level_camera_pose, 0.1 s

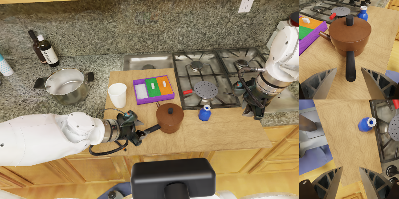R 320 512 378, -1 99 17, 21 -16 96, 31. L -39 624 382, 64 65 42, 55 0 -84, 44. Camera 722, -2 76 65, 100 3 0
R580628345499599517521484596031 L490656346564565542555500416044

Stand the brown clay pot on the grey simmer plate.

L494660348563565543556500417044
